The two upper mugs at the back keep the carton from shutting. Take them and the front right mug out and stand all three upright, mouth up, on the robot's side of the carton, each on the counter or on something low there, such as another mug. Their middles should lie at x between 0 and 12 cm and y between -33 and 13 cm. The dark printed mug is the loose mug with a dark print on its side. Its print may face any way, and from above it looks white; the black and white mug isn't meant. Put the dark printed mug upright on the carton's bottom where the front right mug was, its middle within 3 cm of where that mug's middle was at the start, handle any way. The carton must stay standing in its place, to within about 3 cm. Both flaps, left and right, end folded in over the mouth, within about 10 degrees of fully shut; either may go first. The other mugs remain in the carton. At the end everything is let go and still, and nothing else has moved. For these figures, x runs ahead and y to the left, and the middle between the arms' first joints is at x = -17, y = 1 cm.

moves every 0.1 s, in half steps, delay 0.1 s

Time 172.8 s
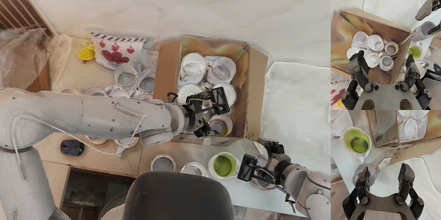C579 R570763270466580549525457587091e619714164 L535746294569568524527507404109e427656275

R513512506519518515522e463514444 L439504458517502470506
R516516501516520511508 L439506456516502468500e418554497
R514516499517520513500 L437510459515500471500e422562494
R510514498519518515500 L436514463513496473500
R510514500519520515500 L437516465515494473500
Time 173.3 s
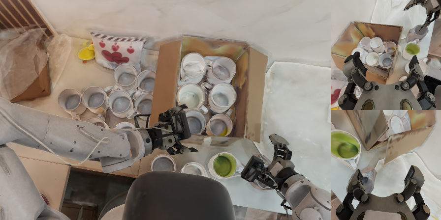C579 R574765272467565569543446572120e609721151 L520746285586540533528517406120e408667274

R512514500517520513500e458508461 L435522467516490477500
R510512498517518513500e461506467 L434530472515486481500
R507512497517518513500 L437534477512480488500
R507512497517518513500 L436540485511474492500e458590479
R506510497517518513500 L444544492509470496500e432614450
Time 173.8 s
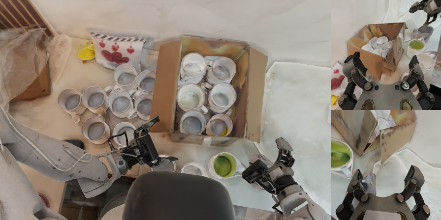C579 R576766273473547584560440553120e598724141 L504751279586518549543526414120e398685271

R506510497517520513500 L447548502506464501500
R504510499519518513500 L453546509503460506500
R502510500519518513500 L449548520503456507500e433634350
R503508507518518511500 L445552520504454509500e461624345
R505504513519518513500 L441558521504452511500e483614342
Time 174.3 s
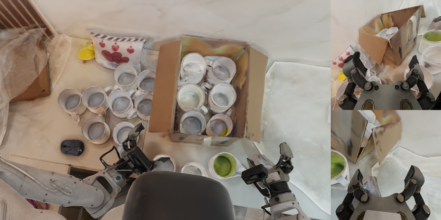C579 R577766274484529594574440531120e588729137 L495761279570515570564533430120e382715248

R505504526514514510500 L441560531502452512500e502600359
R505504538509510506500 L445558541500452512500e519586383
R506500542507506503500 L468536545499472506500
R505500538 L494508546500492500500
R504500530 L500496545e509514482
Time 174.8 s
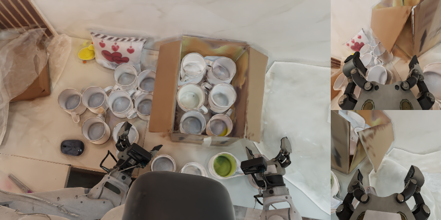C579 R579767281491519598580442518120e583737141 L486772288544519588578540452120e383733225

R502500520 L502492532e509516470
R501500516 L496496523
R501502516 L500496520
R501502516 L500496520
R502502512 L502494520e509516474
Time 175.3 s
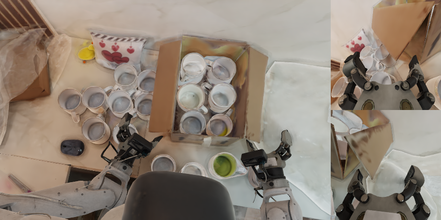C579 R579767286492518598580442517120e584741146 L486772295544518588578540452120e384736222

R502502510 L501494518e512518465
R502502510 L495496515
R500502510 L499496514
R500502510 L501496514
R501502506 L500494510e508510486
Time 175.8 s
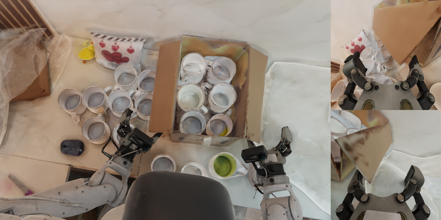C579 R579767289492518598580442517120e585743148 L486772298544518588578540452120e385738218

L499492506e505508485
L498496502
L500496502
L500496502
L500496502
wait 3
R516488501498500502500 L486476503503502507500
R535474500497498505500 L471454506509506515500
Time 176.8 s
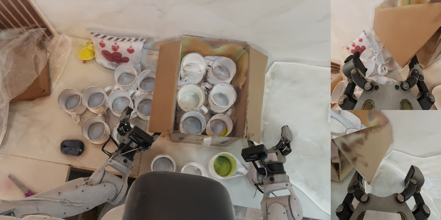C579 R580767289491519598580443518120e586743149 L486771299544518588578541453120e385737217

R545452502496494503500 L461430511512512518500
R547444503494492501500 L462420513512516518500e442416515
R536430508494486499500 L473410519508522511500e447406520
R525420512494482499500 L486410523503528506500
R501416518495482497500 L511414524501530504500
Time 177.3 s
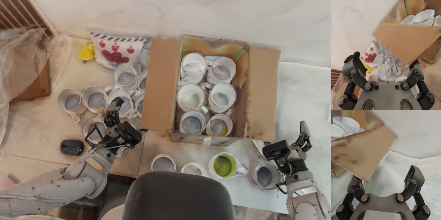C579 R589755290481525595580448529120e594739151 L479753301556518581564552444120e374721221

R486418521495482495500 L533420522500530502500
R467428520495482497500 L546432518498528500500
R459436520497484496500 L550444517498524500500
R448452518495484497500 L554454516496520501500
R444458518495486497500 L558460516496518501500
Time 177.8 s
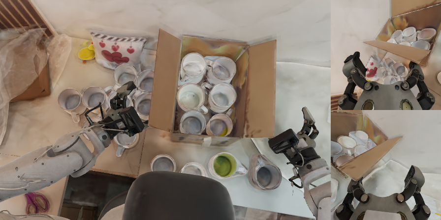C579 R582739294468531589574450545121e606735160 L490738304575523562546550427120e373714229

R440470517493488497500 L562468515494516501500
R438478518493490497500 L565478512493512503500
R436490516493492497500e532484551 L569490511493506505500e566570549
R434500514493492497500e526486552 L571500507491504506500e572566548
R434510514494494499500 L568514506489500506500
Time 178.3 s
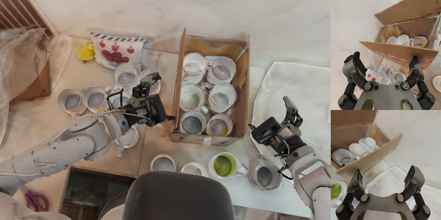C579 R568735299461538584570453554121e615730172 L506734307579531552535547419120e384728240

R439516513494496499500 L562522505489498508500
R463510507 L539516501495500505500
R473512507498498498500 L525520501495498505500
R475520509496500499500 L521532504493496507500
R475520507 L523530502493498505500
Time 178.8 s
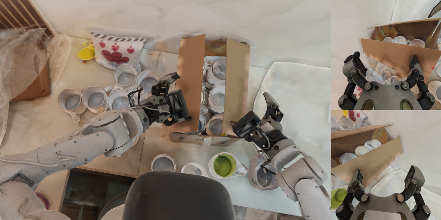C579 R557739301460543581568455558121e618729181 L517740308576540551534543416120e397736247

R481514508498500502500 L517522503494498503500
R487514505 L511520502494498503500
R493514505498502502500 L506520501496498503500
R494514503 L504516501496498503500
R494510503 L504514501496498503500
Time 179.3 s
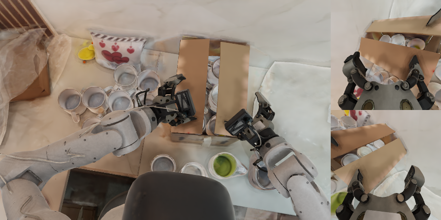C579 R554743302460545580569457559121e617732184 L520745309574544550534540415120e401739249

R494510503498500500500 L504514501
R494510503 L504514501498498502500
R494510503 L502514502496498503500
R496508501 L502510500
R496502501 L502506500
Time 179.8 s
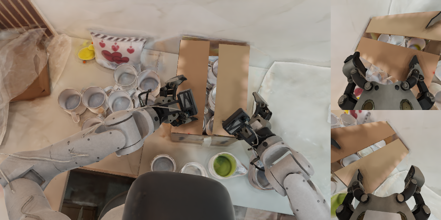C579 R553746303460546579569458559121e616733185 L521748309573546550534539414120e403739249

L502504500
hold
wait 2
R506480497 L494482499
R511462494 L487462496
R518436488 L477434496
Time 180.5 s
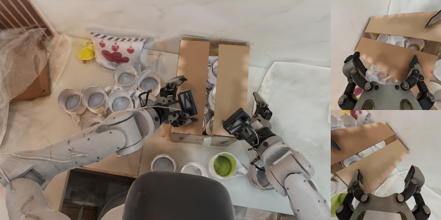C579 R553744303460545579569459559121e616733185 L520747308573547550534538414120e403739250

R521422484 L471420495
R522420486 L473418497
R520428486 L475424499
R513458492e505494503 L486456501e503496507
R504484497e498504502 L494484503e506504499
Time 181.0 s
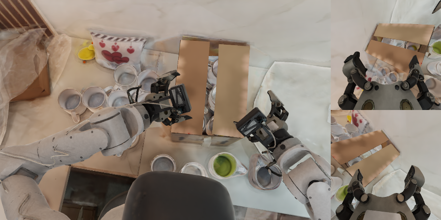C579 R558727299460546579569459559121e620726185 L515730307573547550534538414120e400734253

hold
hold
hold
hold
hold
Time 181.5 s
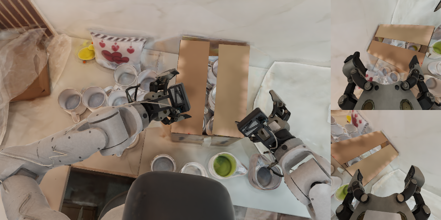C579 R558726299460545580569458559121e620727185 L514729307573547550534539414120e401735253

hold
hold
hold
hold
hold
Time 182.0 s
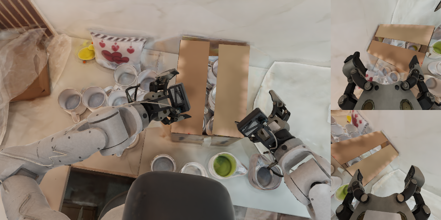C579 R558726299460545580569458559121e620727185 L514729307573547550534539414120e401735253

hold
hold
hold
hold
hold
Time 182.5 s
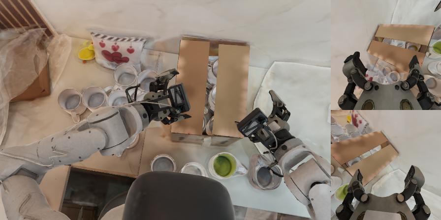C579 R558726299460545580569458559121e620727185 L514729307573547550534539414120e401735253

done
